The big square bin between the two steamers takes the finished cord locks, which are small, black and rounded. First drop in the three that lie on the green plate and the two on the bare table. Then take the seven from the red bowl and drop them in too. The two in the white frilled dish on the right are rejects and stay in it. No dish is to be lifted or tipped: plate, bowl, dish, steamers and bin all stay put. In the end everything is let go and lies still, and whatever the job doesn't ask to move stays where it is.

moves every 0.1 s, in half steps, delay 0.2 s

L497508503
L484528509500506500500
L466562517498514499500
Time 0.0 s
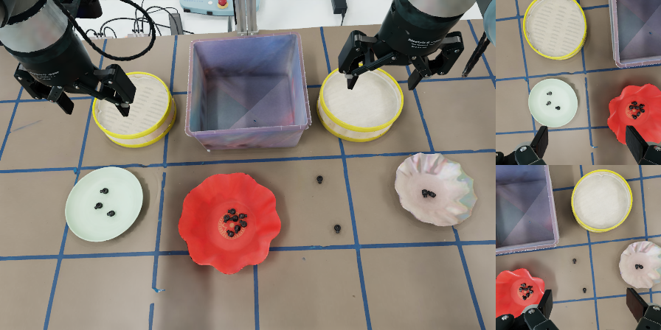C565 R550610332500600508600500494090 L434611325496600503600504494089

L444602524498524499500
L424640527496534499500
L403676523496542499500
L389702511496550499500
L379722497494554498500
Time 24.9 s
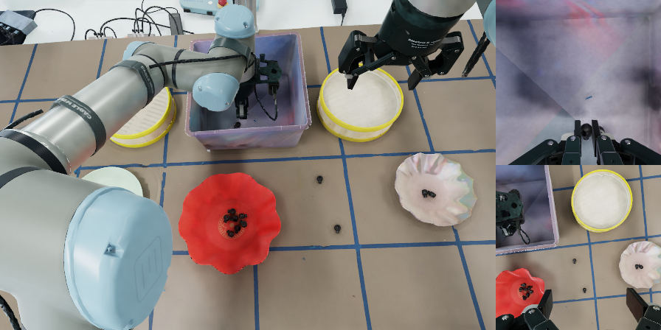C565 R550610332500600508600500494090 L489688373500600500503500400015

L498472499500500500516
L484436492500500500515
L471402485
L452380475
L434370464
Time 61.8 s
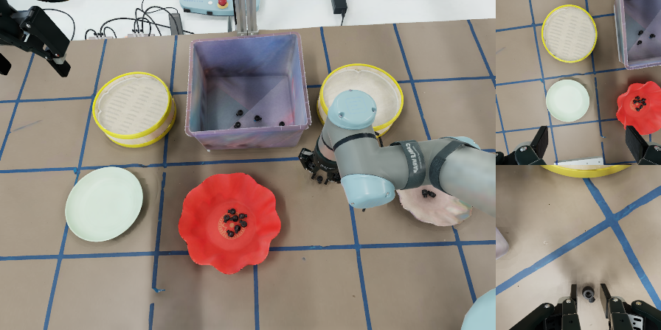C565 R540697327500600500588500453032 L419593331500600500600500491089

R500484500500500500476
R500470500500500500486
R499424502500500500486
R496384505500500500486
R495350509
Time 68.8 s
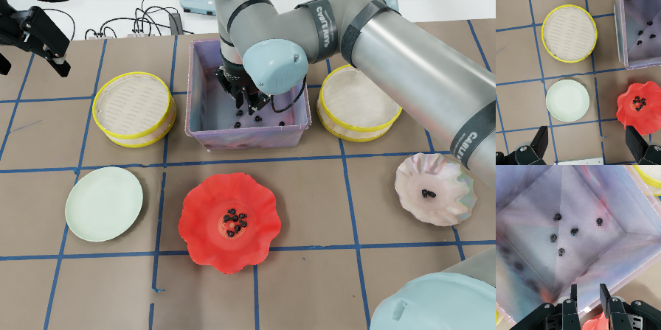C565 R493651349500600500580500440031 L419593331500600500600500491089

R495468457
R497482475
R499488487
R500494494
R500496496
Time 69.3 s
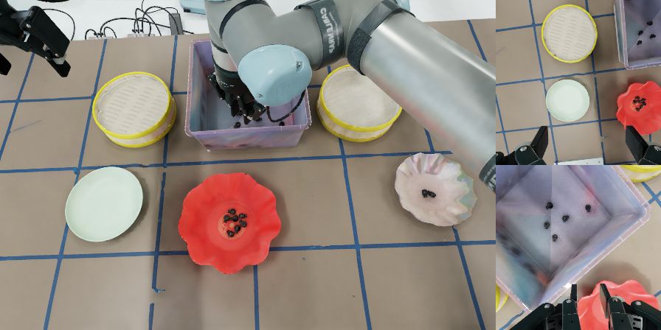C565 R492646343500600500579500438031 L419593331500600500600500491089

R501496498
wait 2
R495508492
R481536465500506500500
R464576426500512500500
R449620380500520500500
R443654333500528500500
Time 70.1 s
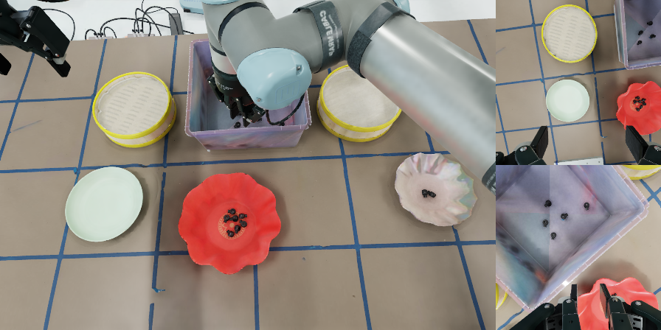C565 R491648340500600500578500437031 L419593331500600500600500491089

R447676296500532500500
R463640332500526500500
R474640319502526501500
R488630318502524501500
R497622321502524501500
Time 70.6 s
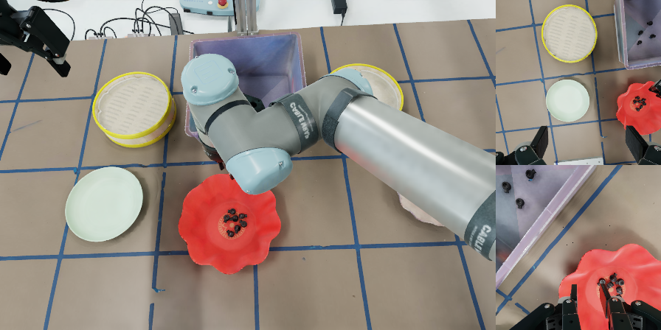C565 R483672312500600500567500426031 L419593331500600500600500491089

R503598351500520500500
R505566397500514500500
R504540438500508500500
R503520469
R501510485
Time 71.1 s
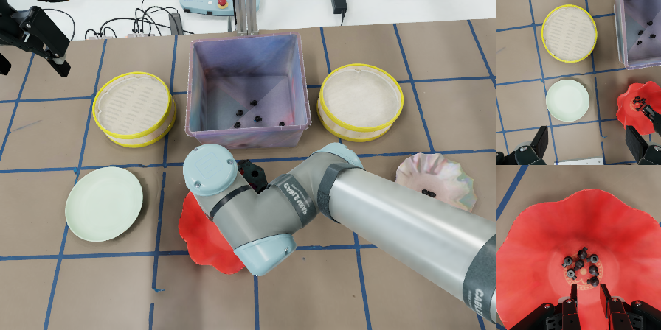C565 R483685293500600500561500420031 L419593331500600500600500491089

R500504494
hold
hold
hold
hold
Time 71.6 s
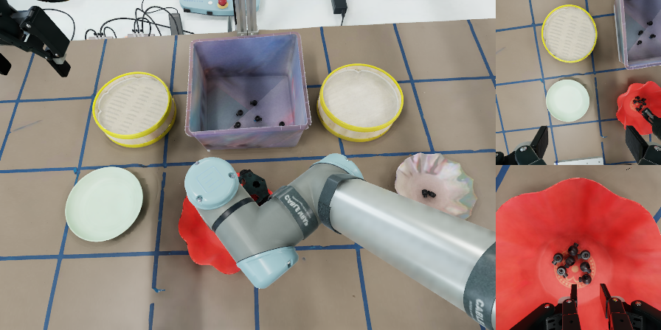C565 R483686291500600500560500420031 L419593331500600500600500491089

hold
R499508502500516500500
R499516502500528500500
R499518502500530500500
R499524502500536500500
R500524500498538499500
R500524500498536499500
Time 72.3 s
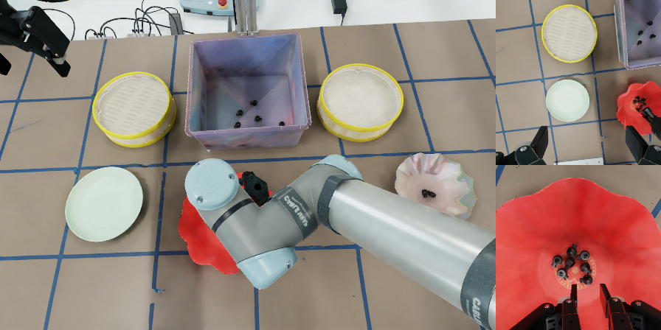C565 R483687291500600500551500414031 L419593331500600500600500491089

R500524500498528499500
R500524500500518500500
R500522500500510500500
R500522500
R501520498
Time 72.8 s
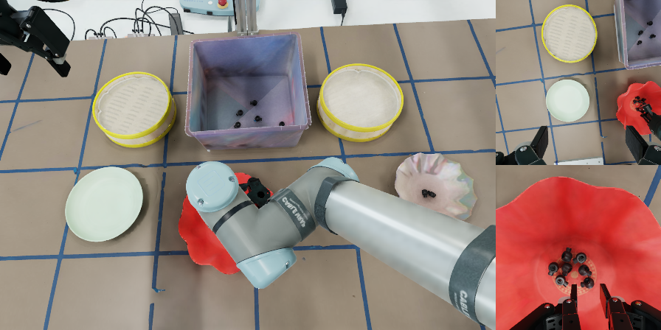C565 R482690292500600500538500408031 L419593331500600500600500491089

R501518498
R501516498
R501514498
R501514498
R501514498
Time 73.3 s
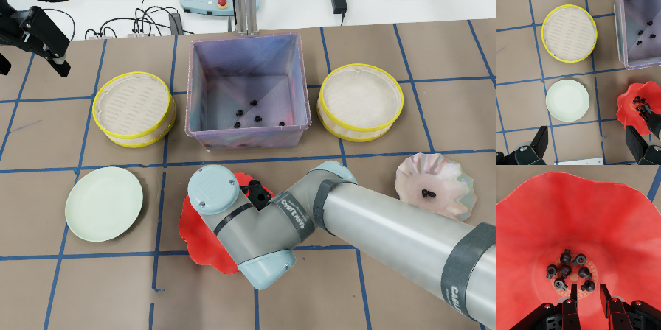C565 R482693292500600500537500407031 L419593331500600500600500491089

R501512498
R500512500
R500512500
R500512500
R501512498
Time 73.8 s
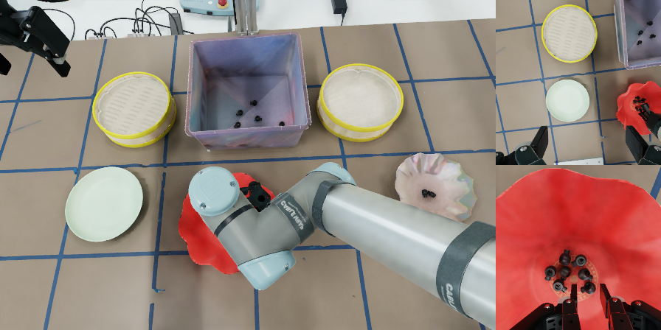C565 R482694292500600500537500407031 L419593331500600500600500491089

R501512498
R501512498
R501512498
R501512498
R501510498
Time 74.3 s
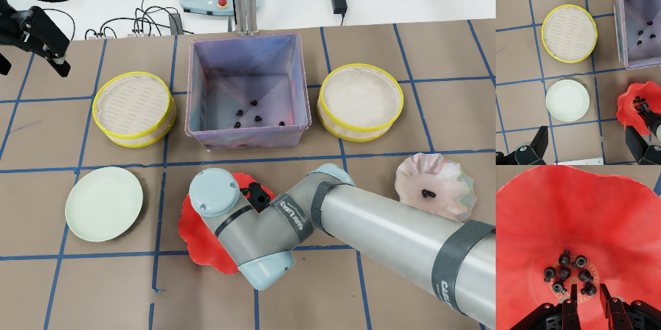C565 R482696292500600500537500407031 L419593331500600500600500491089

R503508499
R503506499
R502504501
hold
hold
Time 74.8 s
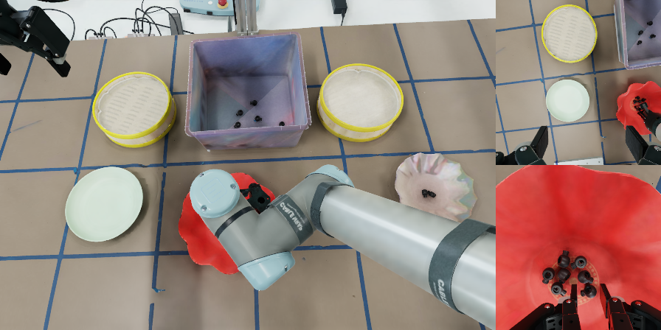C565 R482697291500600500537500407031 L419593331500600500600500491089

hold
hold
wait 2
R498498499500500500469
R498498499500500500469
R498498499500500500469
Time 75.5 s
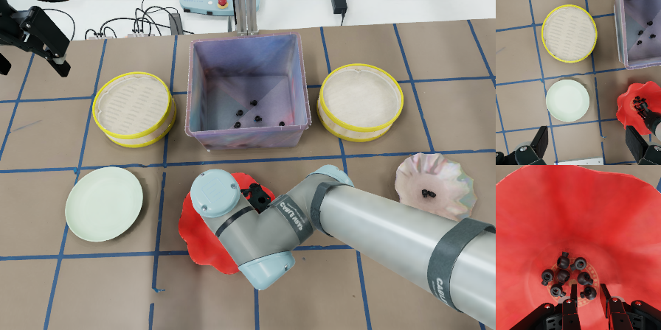C565 R483697292500600500537500407031 L419593331500600500600500491089

hold
R499484502500500500477
R500472504500500500481
R504434529500500500481
R509402555500500500481
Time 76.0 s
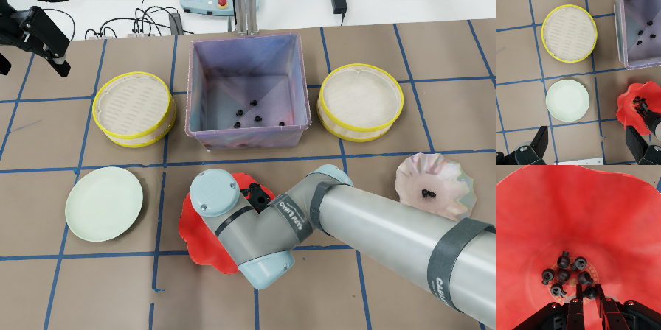C565 R483696292500600500537500407019 L419593331500600500600500491089

R513380584
R517368603
R519366619
R520366627
R516400598
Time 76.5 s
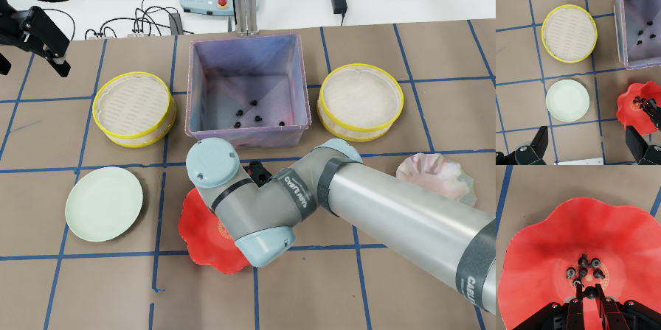C565 R484681302501600500537500407019 L419593331500600500600500491089

R517402603
R519402608
R520396621
R522392633
R523390641
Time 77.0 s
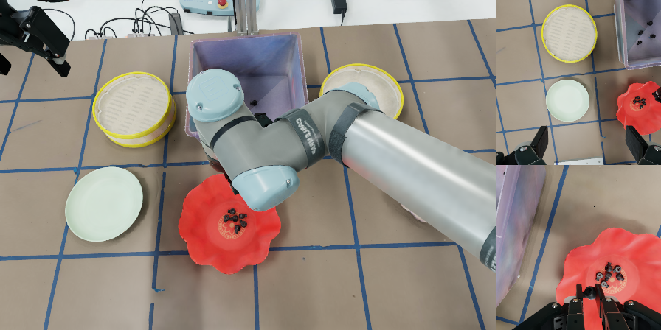C565 R487663321500600500537500407019 L419593331500600500600500491089

R525390644
R518416611
R517428596
R514440582
R511454566
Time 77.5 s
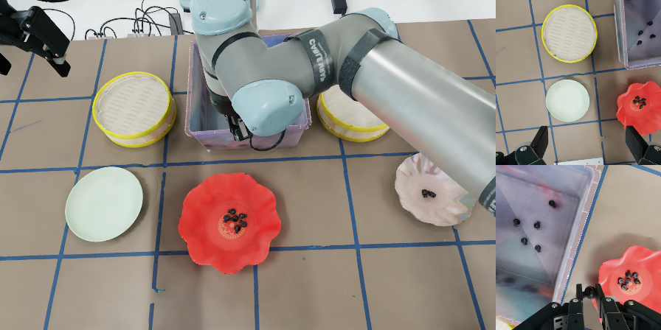C565 R489649338500600500537500407019 L419593331500600500600500491089

R510464553
R506478534
R505488521
R502494511
R502498505
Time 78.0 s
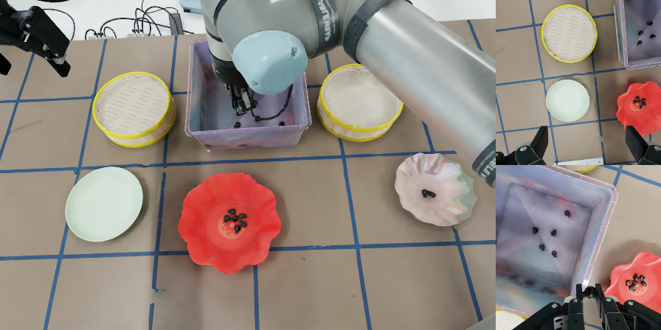C565 R491643347500600500537500407019 L419593331500600500600500491089

hold
hold
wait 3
R498528516
R500592558
R505678607
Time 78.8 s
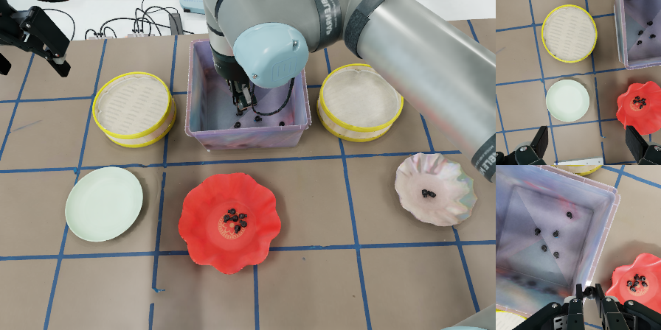C565 R491643348500600500537500407019 L419593331500600500600500491089

R514756642
R514720621
R523734615
R524696590
R519644563
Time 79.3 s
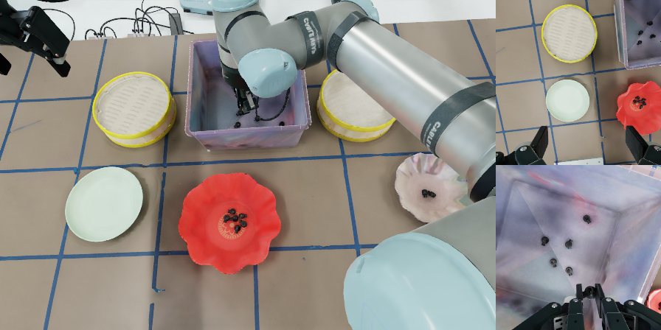C565 R492671363500600500537499407019 L419593331500600500600500491089

R513592539
R507550522
R502524511
R502510507
R500504504
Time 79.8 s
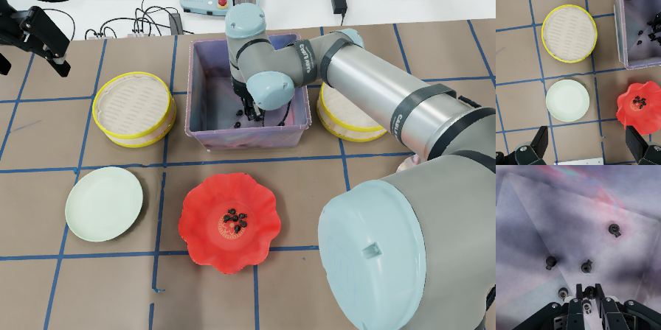C565 R495688371500600500537499407019 L419593331500600500600500491089

hold
R500496500
R499496497
R499496497
R499496497
R499496497
R499496497
R498496499
hold
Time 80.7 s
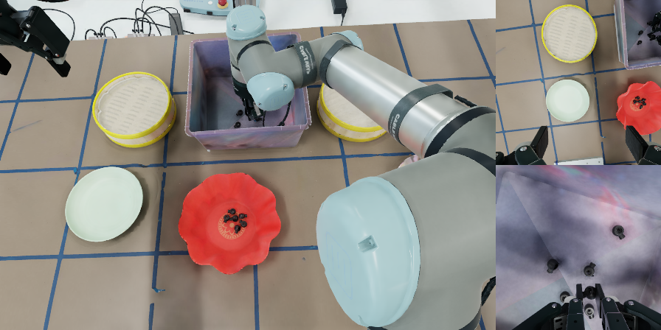C565 R495689371500600500537500407019 L419593331500600500600500491089

hold
hold
hold
R502500501500500500514
R502498501500500500512
R500484500500498500512
